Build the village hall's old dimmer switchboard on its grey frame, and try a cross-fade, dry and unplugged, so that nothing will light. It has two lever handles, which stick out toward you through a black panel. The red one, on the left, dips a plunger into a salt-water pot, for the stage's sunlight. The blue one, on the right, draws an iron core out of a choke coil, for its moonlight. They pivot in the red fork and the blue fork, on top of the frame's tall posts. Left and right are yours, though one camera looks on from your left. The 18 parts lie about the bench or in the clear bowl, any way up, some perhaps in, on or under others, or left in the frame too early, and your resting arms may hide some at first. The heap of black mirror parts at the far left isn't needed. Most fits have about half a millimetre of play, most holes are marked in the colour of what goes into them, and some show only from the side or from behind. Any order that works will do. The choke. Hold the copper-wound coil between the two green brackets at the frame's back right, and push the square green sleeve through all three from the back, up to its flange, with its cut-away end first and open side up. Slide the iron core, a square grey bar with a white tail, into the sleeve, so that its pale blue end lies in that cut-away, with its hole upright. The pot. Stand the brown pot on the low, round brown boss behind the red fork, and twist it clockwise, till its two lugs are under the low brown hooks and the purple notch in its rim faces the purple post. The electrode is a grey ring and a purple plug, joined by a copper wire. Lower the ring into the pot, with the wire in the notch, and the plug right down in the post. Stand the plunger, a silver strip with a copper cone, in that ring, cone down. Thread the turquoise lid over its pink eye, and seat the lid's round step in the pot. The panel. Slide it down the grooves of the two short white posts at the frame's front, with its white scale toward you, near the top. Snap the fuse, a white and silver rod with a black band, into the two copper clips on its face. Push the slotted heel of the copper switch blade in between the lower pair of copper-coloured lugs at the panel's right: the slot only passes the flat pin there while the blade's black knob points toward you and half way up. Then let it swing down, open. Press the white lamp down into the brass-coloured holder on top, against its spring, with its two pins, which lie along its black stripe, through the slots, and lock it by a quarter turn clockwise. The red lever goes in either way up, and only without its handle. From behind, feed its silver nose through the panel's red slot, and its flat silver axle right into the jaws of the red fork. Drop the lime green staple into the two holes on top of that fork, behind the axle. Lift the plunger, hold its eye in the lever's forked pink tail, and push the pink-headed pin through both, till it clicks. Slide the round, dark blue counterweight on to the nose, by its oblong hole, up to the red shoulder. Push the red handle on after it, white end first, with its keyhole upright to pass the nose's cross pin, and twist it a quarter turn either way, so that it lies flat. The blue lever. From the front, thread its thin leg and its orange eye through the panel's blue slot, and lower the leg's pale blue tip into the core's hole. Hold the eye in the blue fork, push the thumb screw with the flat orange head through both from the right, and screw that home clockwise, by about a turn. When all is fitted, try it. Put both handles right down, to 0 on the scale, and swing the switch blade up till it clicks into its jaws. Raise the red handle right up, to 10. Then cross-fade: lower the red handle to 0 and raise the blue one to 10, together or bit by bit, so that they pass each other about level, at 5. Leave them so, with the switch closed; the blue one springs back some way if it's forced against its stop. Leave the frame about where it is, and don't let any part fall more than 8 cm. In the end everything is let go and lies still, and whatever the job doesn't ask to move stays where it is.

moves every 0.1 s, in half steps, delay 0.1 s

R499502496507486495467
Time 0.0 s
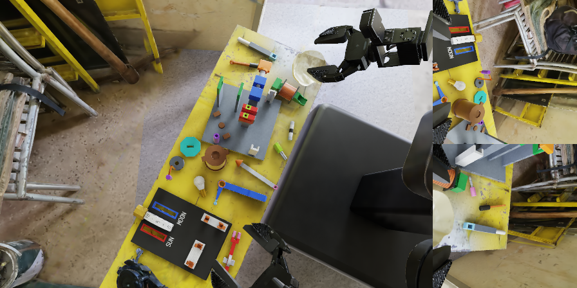C579 R565703353423560522529502596082e687630311 L504668232441558556568499574083e623629181

R497504493514472491467
R495502493519466489471e516496599
R495502491519468489484e510494601
R495502487517466487500
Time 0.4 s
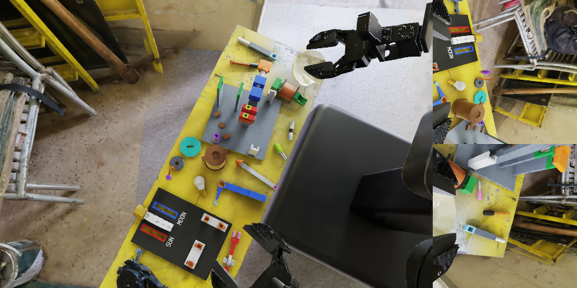C579 R565704352424563514511491599052e689630322 L504668232441558556568499574083e623629181

R495502487517466487500
R495502491517466489500
R494502489517466489500
R495502491517466487500
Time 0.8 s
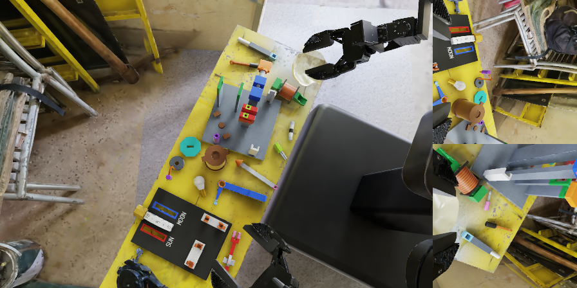C579 R564706349429570503483478596050e688628341 L504668232441558556568499574083e623629181

R494502489517466489500
R494502489517466489500
R498504488517466487500
R494500489517466489500
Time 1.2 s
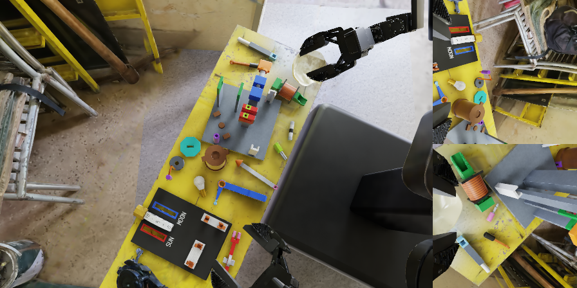C579 R564707348434575496461471587050e684627354 L504668232441558556568499574083e623629181

R494502489517466489500
R496502489517466489500
R494502489517466489500
R496502489517466489500
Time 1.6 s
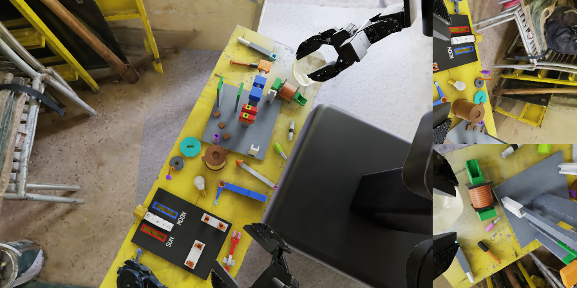C579 R563708346443581491439465571050e676625368 L504668232441558556568499574083e623629181

R494502489517466489500
R496504489517468487500
R496504489517468487500
R496504489517466489500
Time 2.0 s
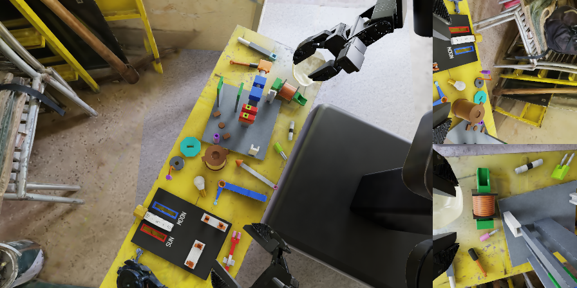C579 R563708344452587489422464550050e666624378 L504668232441558556568499574083e623629181

R497506493519466489500
R497508493519466487500
R496506491517466487500
R497506493517468489500
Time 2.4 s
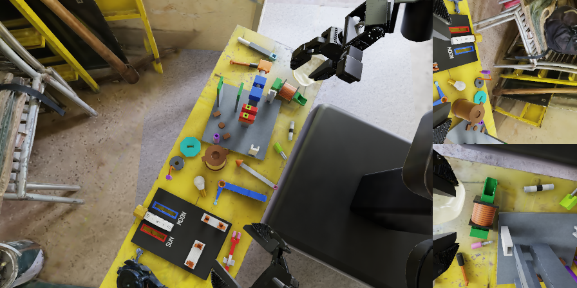C579 R563709342463592490409466525050e657626382 L504668232441558556568499574083e623629181

R497506493517468489500
R496508491517466487500
R495506493517466487500
R493506494517468489500
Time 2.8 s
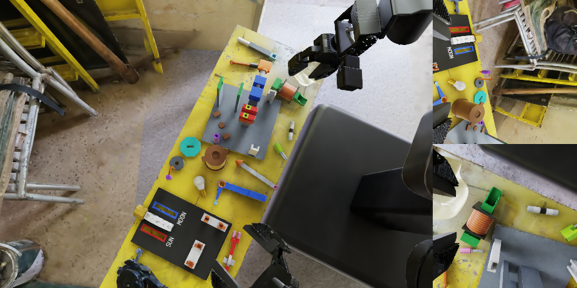C579 R563710340473596494404473499050e650629383 L504668232441558556568499574083e623629181

R493506494517468489500
R495506493517466487500
R496504495517466489500
R494504496517468489500
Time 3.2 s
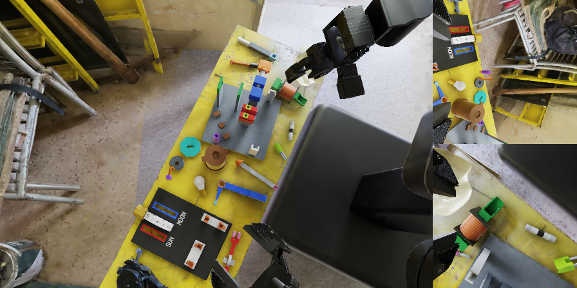C579 R562711339483598501405483473050e644633383 L504668232441558556568499574083e623629181

R495506493517468487500
R492506495517466489500
R494506496517466489500
R493506494519468489500
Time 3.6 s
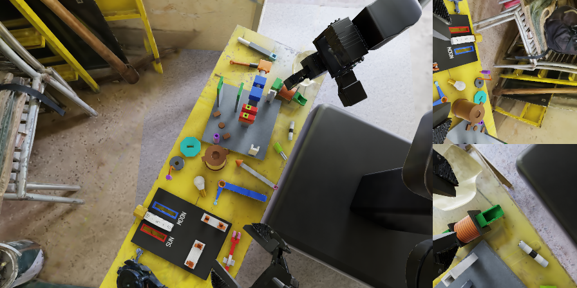C579 R562712337490599509413496450050e636636382 L504668232441558556568499574083e623629181

R493504494519468489500
R493506492517466489500
R492506495517466489500
R490508491517468489500
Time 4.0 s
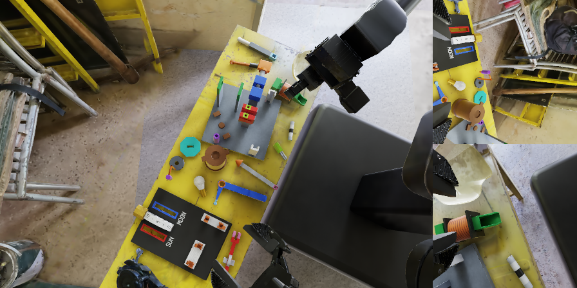C579 R561713336495598520428510431050e628639380 L504668232441558556568499574083e623629181

R488508490519468489500
R487508488514476491500e445500495
R488506490507486495500e453494500
R489506493506492498500
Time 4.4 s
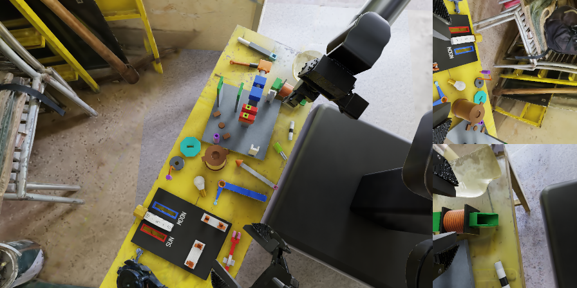C579 R559715333497595530444523420050e618641377 L504668232441558556568499574083e623629181

R492508490503494497500
R491506488503494497500
R492506490505492496500e467494497
R495504493503494497500e470488505
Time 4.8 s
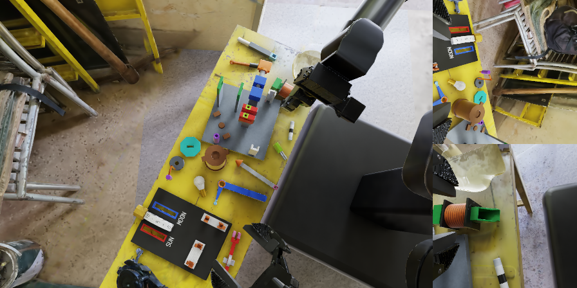C579 R557716331497595531447525419050e614641377 L504668232441558556568499574083e623629181

hold
hold
hold
hold
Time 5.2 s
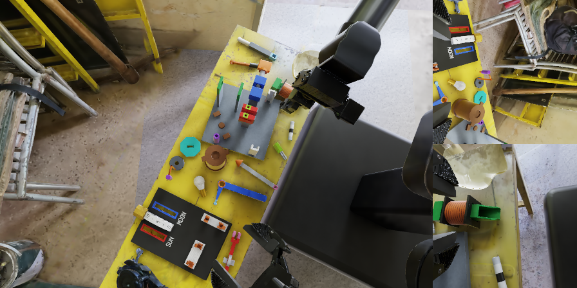C579 R557716331497595532449527418050e610640377 L504668232441558556568499574083e623629181

R502516506
R502528510
R504530516
R503524514
R502518510e489490506
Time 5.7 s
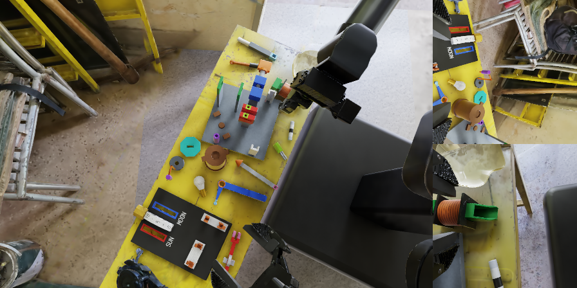C579 R557720332498595532449526418050e611640377 L504668232441558556568499574083e623629181

R501516508e488490507
R499514509
R501514508
R501514508
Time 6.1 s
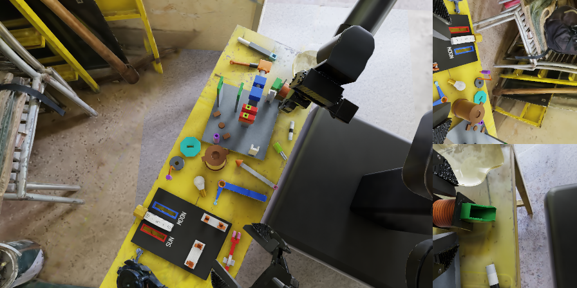C579 R557724333498595532449526418050e610639378 L504668232441558556568499574083e623629181

R501514508
R500508506503500501460e491494504
R500506504503500501460e491494504
R504508509502502499460
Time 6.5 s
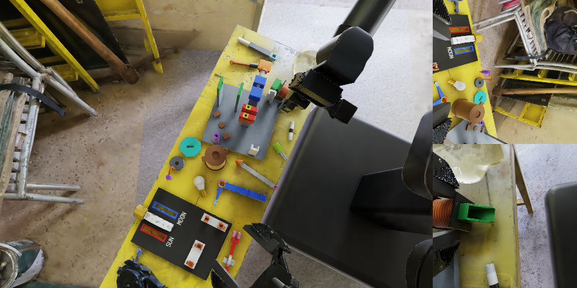C579 R556725333497595531449525418041e609639378 L504668232441558556568499574083e623629181

R508506510504502499460
R506504511504502499460
R506506511504500499460
R505506509
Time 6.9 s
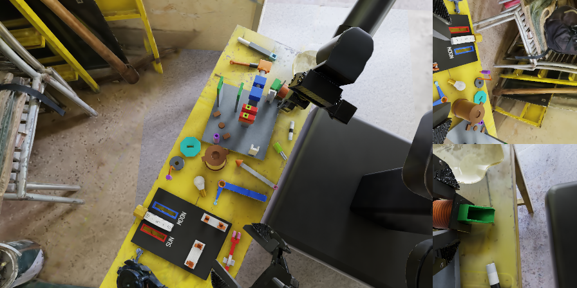C579 R556725333497595532449526418041e609639378 L504668232441558556568499574083e623629181

R505506509
R505506509
R505506509
R505506509
R505506509
R505506509
R505506509
R505506509
R505506509
R505506509
R505506509
R505506509
R505494502
R507480495500500500490
R515480482
R525486476
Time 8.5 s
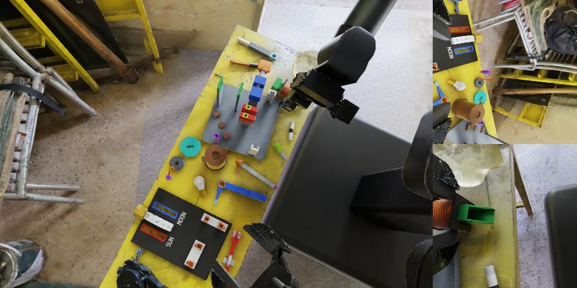C579 R558723333497595532449527418041e609639378 L504668232441558556568499574083e623629181

R521494482
R518502485e493496503
R514504486e490494502
R512502487
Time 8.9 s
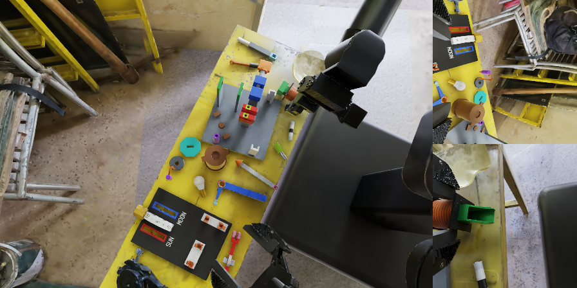C579 R562722330498595532448526419041e610639378 L504668232441558556568499574083e623629181

R505506490
R500510494
R500512496
R499506498500500500514e490496502
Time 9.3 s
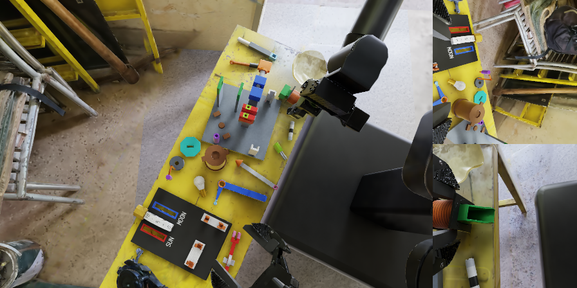C579 R563724328497595532449526418041e609639378 L504668232441558556568499574083e623629181

R497502499500500500508e488494502
R497498499501500502506
hold
hold
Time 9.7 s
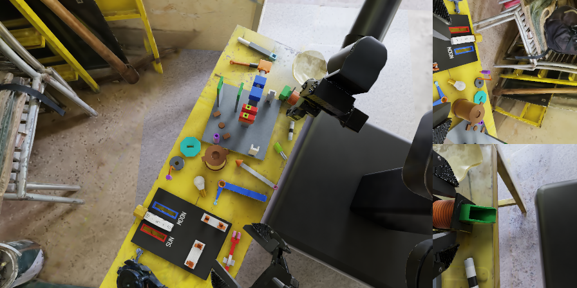C579 R563724328497595532448526418048e608639378 L504668232441558556568499574083e623629181

hold
hold
R497504503
R494508507502500499500
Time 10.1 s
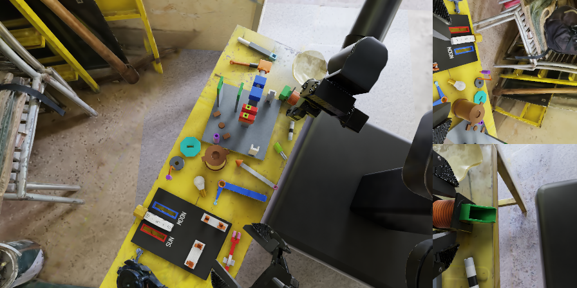C579 R563724328497595532448526418048e608639378 L504668232441558556568499574083e623629181

R493512509
R494508507502502499460
R500502504499502498460e491494504
R501500502499502498460e493494503
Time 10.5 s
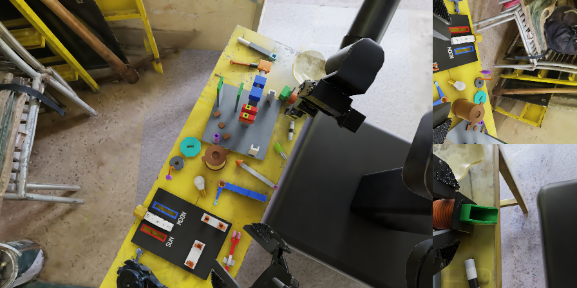C579 R562726329497594533448526419042e607639377 L504668232441558556568499574083e623629181

R501500502500500500460
R501500502500500500460
hold
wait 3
R499472503 L473500514500500500470
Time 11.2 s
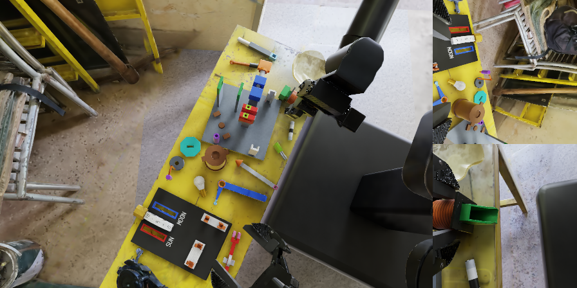C579 R562726329498595532448526419042e607638378 L504668232441558556568499574083e622630181

R499442503 L447500529500500500470
R493448498 L454494530501500502473e426534468
R489448506499496503490 L463494539500496496484e416542480
R490438519e487458528 L467500549500492487500
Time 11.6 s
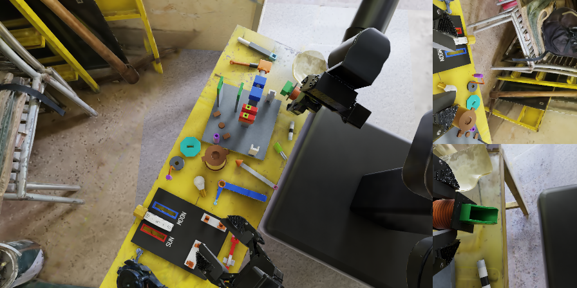C579 R562716330498595533449527418042e606634381 L496669236441561553565497576053e607639179

R484432521501494502490e482450532 L461486562500492489500
R482434526501492502490 L473482564500488489500
R484436532500490500490 L483482564501486487500e363548534
R479432536501492502490 L491482567503486484500
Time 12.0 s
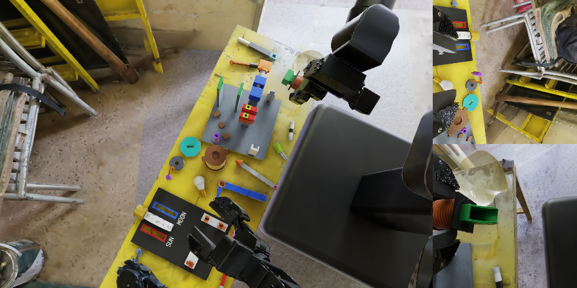C579 R560704335497595533453527416042e605626387 L492668248442566548558493581053e586651185

R482454522 L496490540499488485500e408474449
R484454521501494502490e489448521 L503488548499486479500e401454428
R487444528500492500490e491434527 L505490554498480473500e392444429
R477430541501490504490 L512502560496478467500e389448448
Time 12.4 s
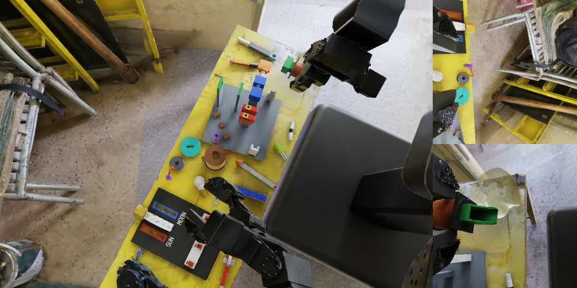C579 R558695340496595532456527414042e605618391 L490666254442568544552490585053e574650182

R484456525501494502490 L514512542495486474500e420462470
R482456522501494502490 L514510542497492480500
R486446526500492500490e502444516 L504500545498486484500
R478432538501492504490e507430519 L505496558499486481500e415476513
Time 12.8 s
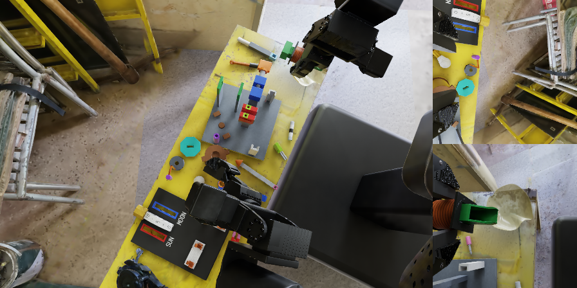C579 R555684346494595532461527412042e606608395 L491666264450579534537484592053e556643177

R484454525503494503490 L505498541500492487500e436466494
R485456523503494501490 L503500535498492488500
R486446526500492500490 L504500545498486484500
R474432538501492504490 L503494561499484481500e399440514
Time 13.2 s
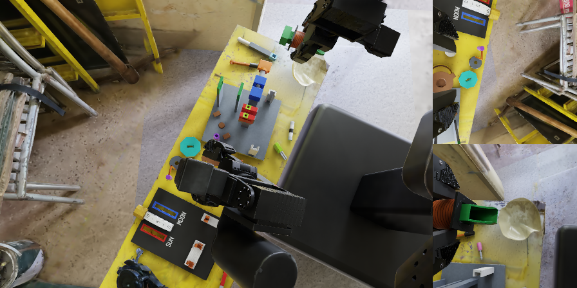C579 R554675350492594532465528410042e607599397 L492666271455584530528481594053e545640179

R479454525501494502490e505452507 L501496536498492488500e419434496
R465460515501486502490e485452501 L497498533496490489500
R452456514503478501490 L502498551495484481500
R447456513503478503490 L501494553496486482500e411426542
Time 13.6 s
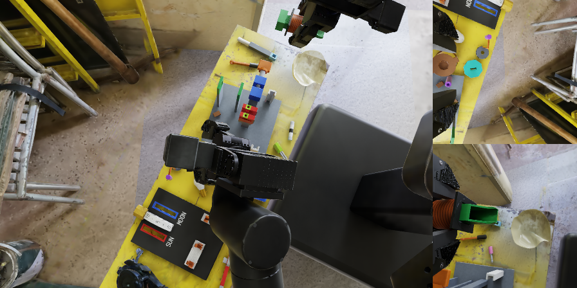C579 R547665355488594532475528407042e606590398 L493666282465590525514479597053e527628184

R443478496503476501490 L494492553496484484500
R434496478502472499490e437474479 L497494561497480480500
R445502478503476501490e445474480 L501494553497484482500e444448562
R446506482505478502490 L497492550496486484500
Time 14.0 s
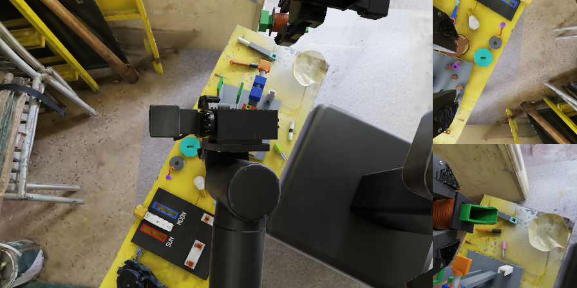C579 R537663352483594530491528405042e599586395 L493665292473594520500480598053e514618194

R443516472503474501490 L499494554497482482500
R443516468502474499490 L502494557498484484500
R444518470502476499490 L501494555497484482500
R438520466503474501490 L501496559497482480500e476468573
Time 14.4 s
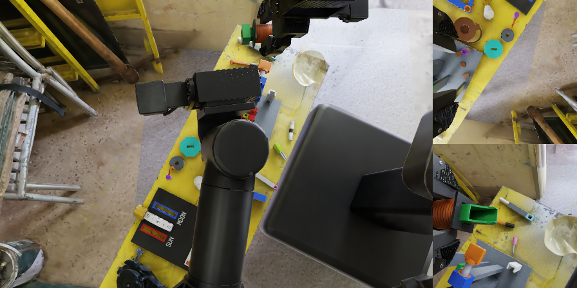C579 R525666346477593527510530405042e587585389 L493664303486598515484483597053e506611208

R443518468503476501490 L498494556497482482500
R444518470503476501490 L499494554497482482500
R446516471503476501490 L502496551497482482500
R453514473502480499490 L500494547499486485500e492476554
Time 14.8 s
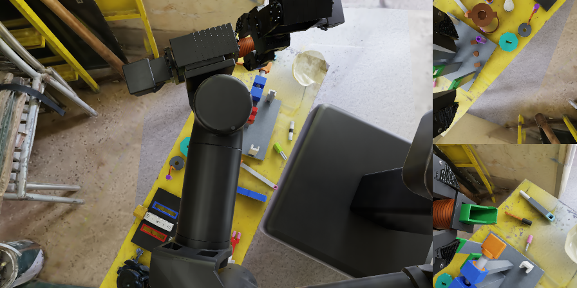C579 R516670340472593524525531408042e578586384 L493664313496599512471487595053e503608219

R463510480500486500490 L500496534498490488500e494476541
R468508484501488502490 L498496529498490490500
R474506488501490502490 L500496528499490492500
R478506487500492500490 L503498525499492492500
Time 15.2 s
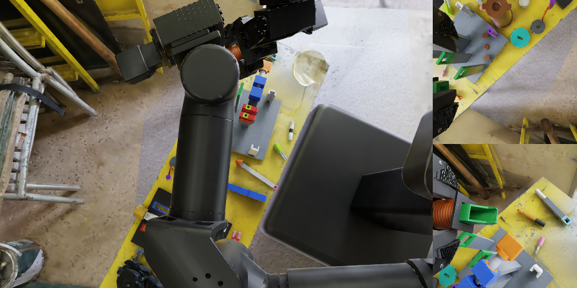C579 R509672335470593521536532412042e573587378 L493663320504599511462492592053e503605228

R481504490500494500490 L501496519500494494500
R484502491501494502490 L501496515500496494500
R487502494501494502490 L500496513
R489502493 L500498513500496496500
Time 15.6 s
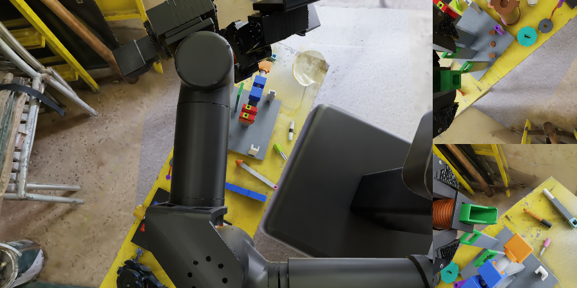C579 R506673334469593520539532414042e571587376 L493663323507599511459493591053e503605232

R487502494500496500490 L502498512
R486502492502496499490 L502498512499496496500
R489502493503496501490 L502498510
R492500496 L500498506
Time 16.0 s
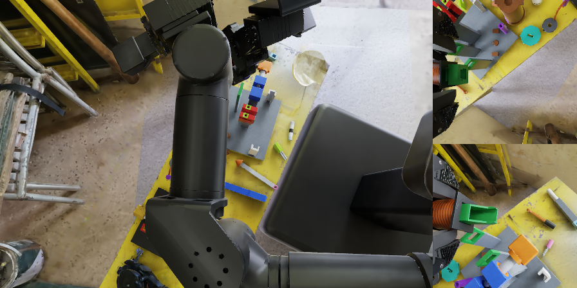C579 R504673333469593520541532415042e569587375 L493663325509599510457495590053e503605234

hold
hold
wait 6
L504514505502500499500
L507526508
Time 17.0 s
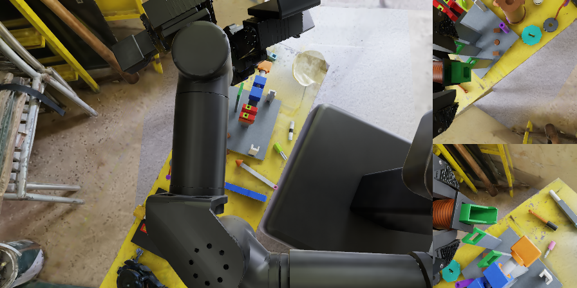C579 R504673333468592520542533415042e569587374 L494663326510599511457495590053e503605235

L508534505
L505526502
L503522501
L501518502
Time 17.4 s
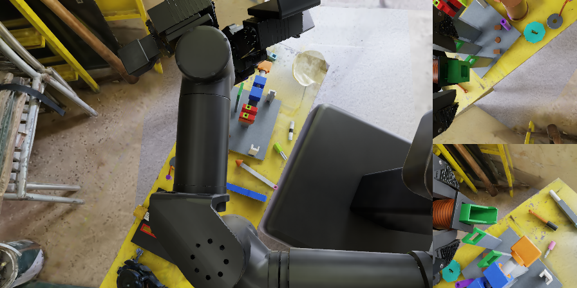C579 R504673333468592520542533415042e569587374 L495667327510599511457494590053e504607236

L503518501
L503516501
L503514501
L503514501
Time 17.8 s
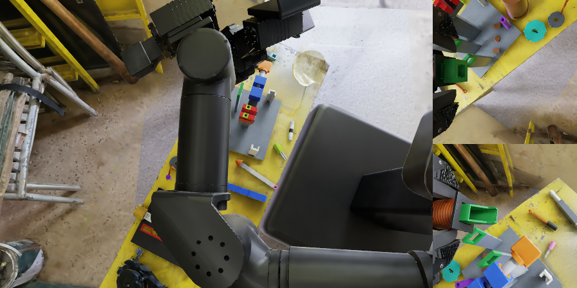C579 R504673333468592520542533415042e569587374 L495670327510599511456494590053e504609236

L503514501
L502512499
L500508500500500500460
L500504500500500500460
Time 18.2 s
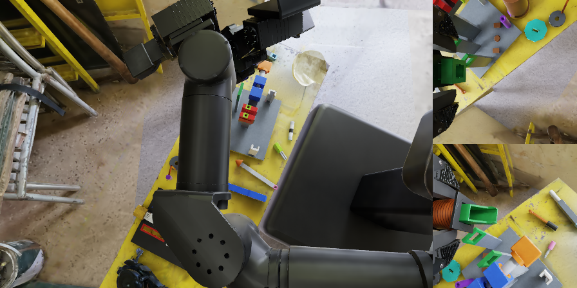C579 R504673333468592520542533415042e569587374 L495672328510599511456494590046e505609236

L500504500500500500460
L500502500500500500468
L500502500500500500468
L500502500500500500468
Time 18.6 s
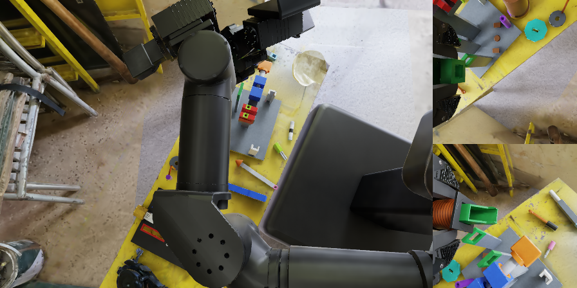C579 R504673333468593520542533415042e569587374 L495672328510599511456494590034e505609236

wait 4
L494502496
L486500492
L479500489
L473500485
L465502481
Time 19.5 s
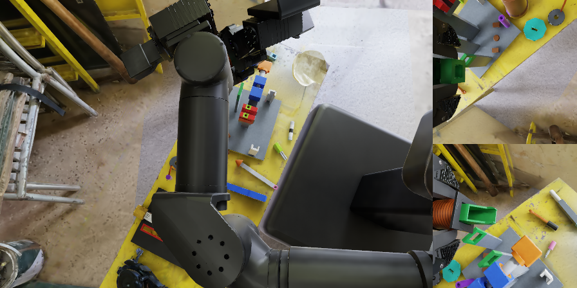C579 R504673332468592520542533415042e569587374 L494672327511599512458494590034e505609236

L457502476
L459500477
L466498483
L468498484
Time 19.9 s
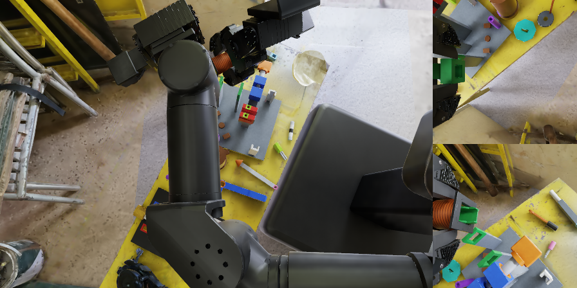C579 R504673332468592520542533415042e569587374 L488672324510599511457494590034e504609234

L473498485
L475498486e501506491
L486498490e502508495
L489498493
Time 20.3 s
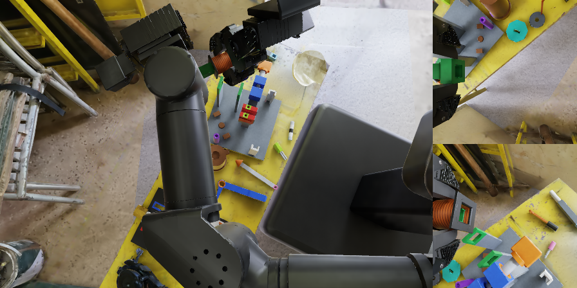C579 R504673333468592520542533415042e569587374 L483672322510599511456494590034e504609233

L489498493
L486498492
L488498492
L486498490
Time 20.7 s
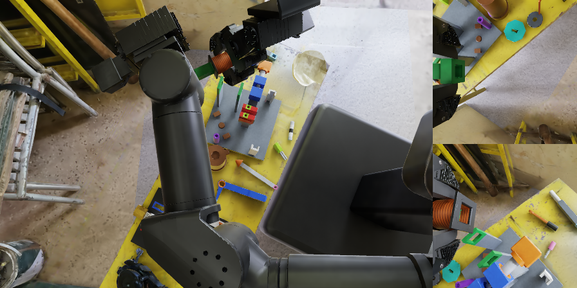C579 R504673333468592520542533415042e569587374 L482673321510599511457494590034e504609232

L486498490
L488498492
L493498494
L497496497
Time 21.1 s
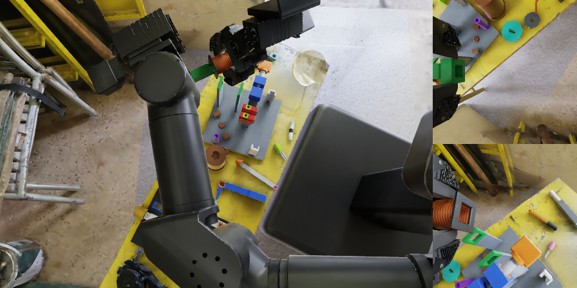C579 R504673333468592520542533415042e569587374 L480673320510599511456494590034e504609232

L497496497
L497498497
L497498497
L497498497
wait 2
